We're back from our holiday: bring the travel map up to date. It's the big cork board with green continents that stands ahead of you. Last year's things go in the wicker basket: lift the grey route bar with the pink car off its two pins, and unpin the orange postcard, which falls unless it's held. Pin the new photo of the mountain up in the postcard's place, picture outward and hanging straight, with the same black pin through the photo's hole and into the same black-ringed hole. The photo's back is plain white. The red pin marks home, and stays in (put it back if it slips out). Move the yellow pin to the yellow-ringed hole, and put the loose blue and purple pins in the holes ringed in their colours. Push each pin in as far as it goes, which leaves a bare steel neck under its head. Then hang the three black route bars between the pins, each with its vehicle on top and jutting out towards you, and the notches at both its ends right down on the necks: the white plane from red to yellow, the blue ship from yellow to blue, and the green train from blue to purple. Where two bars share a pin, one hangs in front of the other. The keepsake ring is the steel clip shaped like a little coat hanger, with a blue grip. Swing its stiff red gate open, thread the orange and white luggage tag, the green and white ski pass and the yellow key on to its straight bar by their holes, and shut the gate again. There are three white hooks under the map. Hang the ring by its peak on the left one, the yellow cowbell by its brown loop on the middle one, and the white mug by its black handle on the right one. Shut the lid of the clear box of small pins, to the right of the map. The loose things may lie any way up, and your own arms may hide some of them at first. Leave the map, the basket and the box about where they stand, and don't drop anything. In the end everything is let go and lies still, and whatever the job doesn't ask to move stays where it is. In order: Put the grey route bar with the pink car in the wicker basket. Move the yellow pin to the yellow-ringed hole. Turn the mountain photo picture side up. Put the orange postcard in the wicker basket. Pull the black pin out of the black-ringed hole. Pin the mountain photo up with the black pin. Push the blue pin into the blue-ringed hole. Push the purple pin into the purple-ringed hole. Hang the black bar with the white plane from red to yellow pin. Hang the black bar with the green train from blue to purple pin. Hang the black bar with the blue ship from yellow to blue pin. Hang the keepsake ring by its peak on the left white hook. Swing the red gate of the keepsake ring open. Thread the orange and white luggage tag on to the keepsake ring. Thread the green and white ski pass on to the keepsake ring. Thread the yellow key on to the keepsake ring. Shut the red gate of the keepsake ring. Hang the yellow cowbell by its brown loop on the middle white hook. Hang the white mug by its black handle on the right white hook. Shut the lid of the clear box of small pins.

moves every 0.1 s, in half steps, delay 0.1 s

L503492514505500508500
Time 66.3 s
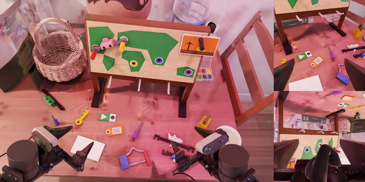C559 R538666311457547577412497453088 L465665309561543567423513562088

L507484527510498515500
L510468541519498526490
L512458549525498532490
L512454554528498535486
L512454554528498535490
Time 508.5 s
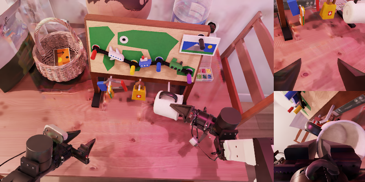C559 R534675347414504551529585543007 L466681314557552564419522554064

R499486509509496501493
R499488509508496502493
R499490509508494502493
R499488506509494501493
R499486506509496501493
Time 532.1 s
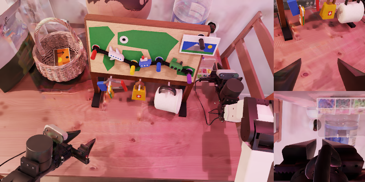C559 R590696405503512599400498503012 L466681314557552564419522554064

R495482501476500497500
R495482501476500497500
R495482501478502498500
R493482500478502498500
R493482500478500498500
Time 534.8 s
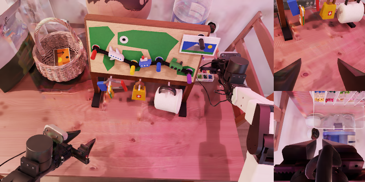C559 R588689405503542591400500504012 L466681314557552564419522554064

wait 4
R498498511496500500500
R496502518488500500500
R494510522481500500500
R495520520477500500500
R495520520477500500500
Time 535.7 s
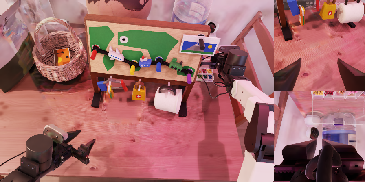C559 R587687409504547588400501503012 L466681314557552564419522554064

R496520518478500501500
R495524520478500501500
R495528520481500500500
R497534524484500500500
R500538528486500501500
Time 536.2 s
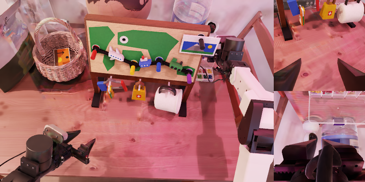C559 R586689415504558581400502503012 L466681314557552564419522554064

R501538526486502501500
R500538523488502500500
R499542513491500499500
R501546503493500500500
R500530484495500501500
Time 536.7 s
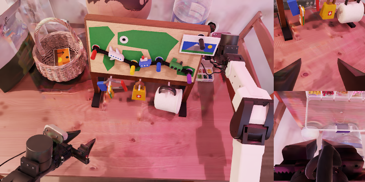C559 R586695420504563577400502503012 L466681314557552564419522554064

R502512471495500501500
R501496463495500501500
R503498457493500500500
R504506455490500501500
R505512454488500500500
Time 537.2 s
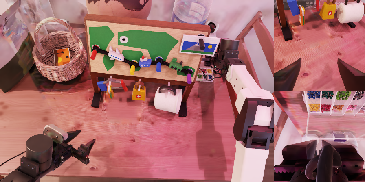C559 R585698413504568573400502503012 L466681314557552564419522554064

R505520454488500500500
R503526457486500501500
R502518473490500501500
R503518476493500500500
R504520479493500500500
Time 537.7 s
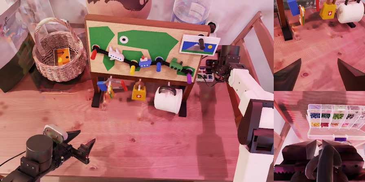C559 R585702403504574567400503503012 L466681314557552564419522554064

R503520480493500500500
R502514485493500500500
R503514488493502500500
R505514489493502500500
R503516490493500500500
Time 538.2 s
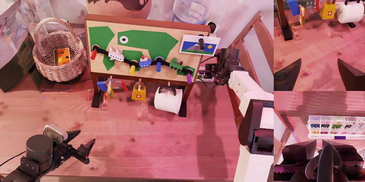C559 R585705399504578563400503503012 L466681314557552564419522554064

R503518490493500500500
R503520490493500500500
R503520490493500500500
R504516493
R502510497
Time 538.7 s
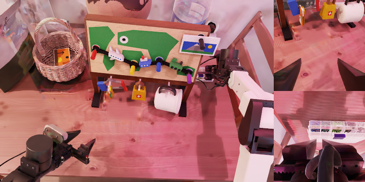C559 R585707397504580560400503502012 L466681314557552564419522554064

R504510498
R504510498
R504510498
R504508498
R504508498
R501508498
R501508498
R501506498
R501506498
R501506498
R501506498
R501506498
R501506498
R501506498
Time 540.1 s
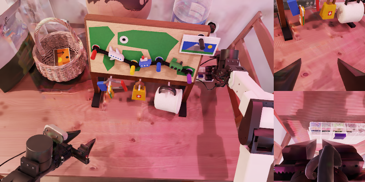C559 R586708397504580559400503503012 L466681314557552564419522554064

hold
hold
R500508500
R501514498
R500512500
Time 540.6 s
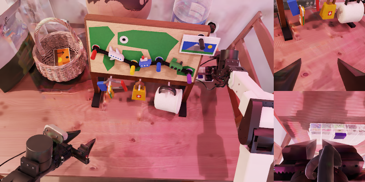C559 R586709397504581559400503503012 L466681314557552564419522554064

R500510500
R498514499497500501500
R499512497
R499512495
R499512495
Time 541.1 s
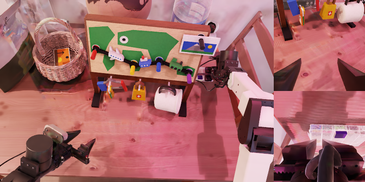C559 R586710397504580560400503503012 L466681314557552564419522554064

R500512493
R498512492
R498512492
R498512492
R500500500500500500500
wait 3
R500484493
R500466484
R501452479
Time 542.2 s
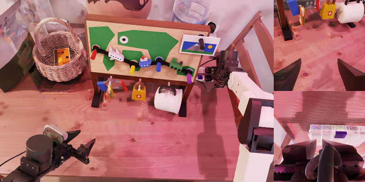C559 R586710397504580559400503503012 L466681314557552564419522554064

R500440484
R503442469
R503448453503502502500
R505450442506504506516
R505454438508504507516
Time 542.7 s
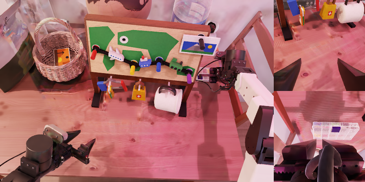C559 R587699387504581558400503503015 L466681314557552564419522554064

R504456439509504505509
R504460439509506505517
R504464439509506508516
R506468436509506508510
R504474463509504505500
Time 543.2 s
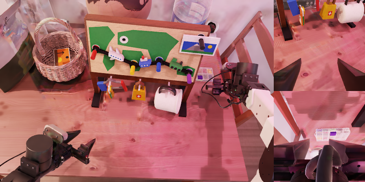C559 R588693369503580559400498508041 L466681314557552564419522554064

R503476464509504505516
R504478447509504505515
R507474434510506506509
R504476463509504505500
R502480462509504505516
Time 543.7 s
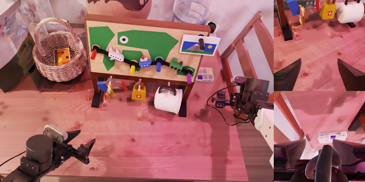C559 R589691356502579561401494511057 L466681314557552564419522554064

R504484444508504507516
R506480433508506507509
R502482462509502505500
R502486459507502504515
R504486444509504505515
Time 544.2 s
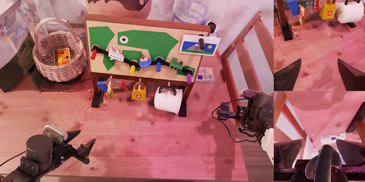C559 R590689343501578563402489515075 L466681314557552564419522554064

R506482436509506505508
R503486464507502504500
R502488471505500503500
R502488466505500503500
R501486463505502503500
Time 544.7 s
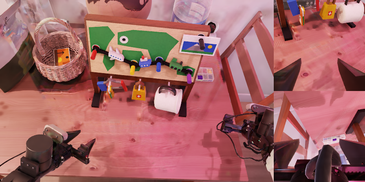C559 R591689331500576565403485518086 L466681314557552564419522554064

R499488471
R499490483
R501490487504500500500
R501488487
R498486487506500501500
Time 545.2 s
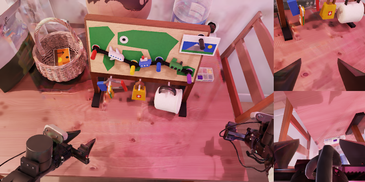C559 R592688325500576565403483520086 L466681314557552564419522554064

R498488487
R500488488
R500488488
R498488492
R499490497
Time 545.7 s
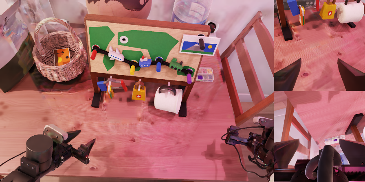C559 R592688322500575566404482520086 L466681314557552564419522554064

R499490502
R498490503
R498490503
R498490503
R498490503
R498490503
R498488503
R498490503
R499494502
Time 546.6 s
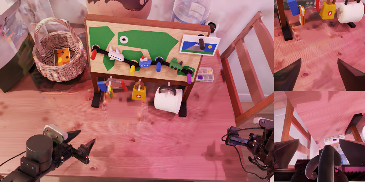C559 R592687321500575567404482520086 L466681314557552564419522554064

R501494503
R501494503
R501494503
R501494503
R501494503
R501494503
R501496503
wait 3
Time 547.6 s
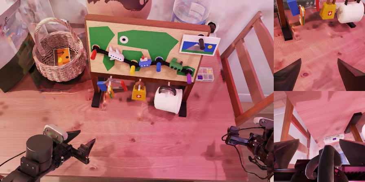C559 R592686322500574567403482519086 L466681314557552564419522554064

hold
hold
hold
hold
hold
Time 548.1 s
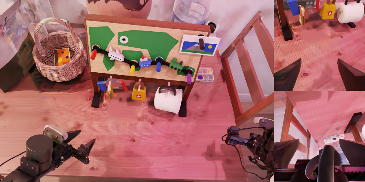C559 R592686322500574567403482519086 L466681314557552564419522554064

hold
hold
hold
hold
hold
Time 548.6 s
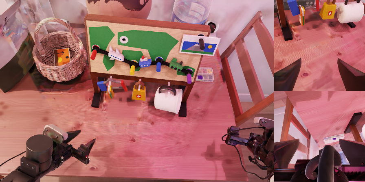C559 R592686322500574567403482519086 L466681314557552564419522554064

done
